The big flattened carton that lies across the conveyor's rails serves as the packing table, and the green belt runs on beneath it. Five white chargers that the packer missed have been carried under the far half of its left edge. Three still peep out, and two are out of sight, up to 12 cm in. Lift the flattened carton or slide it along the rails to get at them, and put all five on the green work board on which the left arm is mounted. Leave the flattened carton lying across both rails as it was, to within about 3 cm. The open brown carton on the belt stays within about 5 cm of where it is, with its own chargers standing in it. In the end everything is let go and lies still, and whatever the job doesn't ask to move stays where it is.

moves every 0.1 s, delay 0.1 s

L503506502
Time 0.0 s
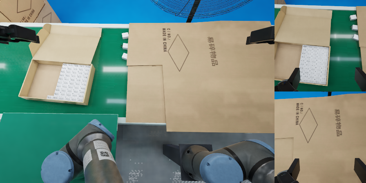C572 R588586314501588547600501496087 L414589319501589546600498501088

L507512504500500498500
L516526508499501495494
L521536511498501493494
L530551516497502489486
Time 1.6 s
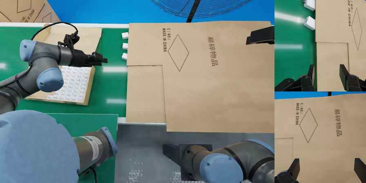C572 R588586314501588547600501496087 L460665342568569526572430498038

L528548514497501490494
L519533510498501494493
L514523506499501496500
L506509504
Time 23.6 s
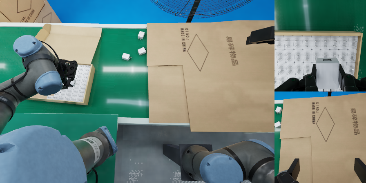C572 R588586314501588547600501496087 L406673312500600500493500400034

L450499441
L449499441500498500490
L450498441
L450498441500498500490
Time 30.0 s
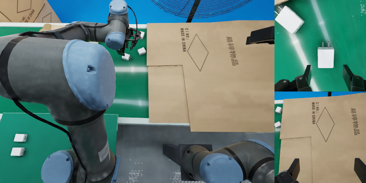C572 R588586314501588547600501496087 L479691376500600500465500407054

L500535499
L500531499
L500523499
L500519499
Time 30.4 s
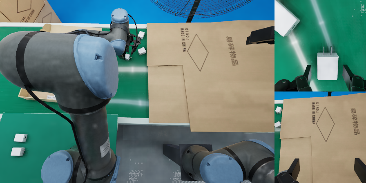C572 R588586314501588547600501496087 L479703376500600500465500407054

L500510500499501500486
L500504499499501500486
L500499500500501500460
L500498500500500500460
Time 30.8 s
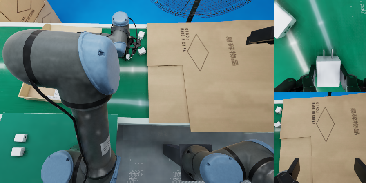C572 R588586314501588547600501496087 L479705376500600499464499407039

L500498500500500500461
L500498500500500500466
L500499500501500499466
L500499500501500499466
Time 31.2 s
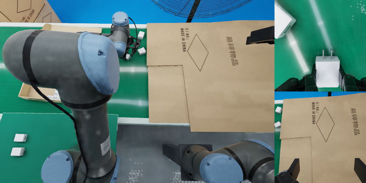C572 R588586314501588547600501496087 L479705376500600500464500407034

L500492500
L500484500
L498466499
L495455497
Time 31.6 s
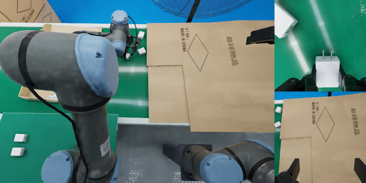C572 R588586314501588547600501496087 L479701376500600500464500407034

L483451487500499500490
L473457478500498500490
L459463464500497500490
L451466457500497500490
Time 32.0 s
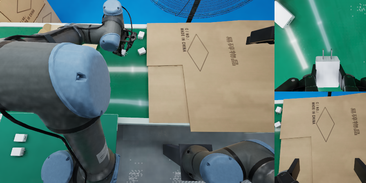C572 R588586314501588547600501496087 L472685370500600500465500406034

L444474450500496500490
L442480449500495500490
L441488448500495500490
L441492448500495500490
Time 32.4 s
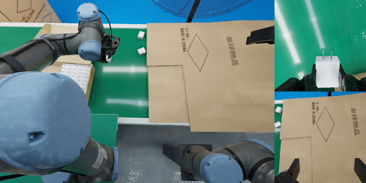C572 R588586314501588547600501496087 L449675350500600499471499404034

L441497448500495500490
L441498448501495500490
L440498448501495500490
L441498448501495500490
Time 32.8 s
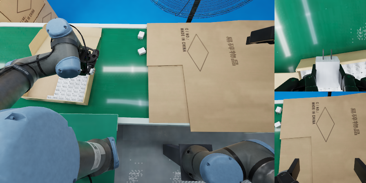C572 R588586314501588547600501496087 L427674331500600500477500403034

L441498448500495500490
L441498447500495500490
L441498447500494500490
L441498447500494500490
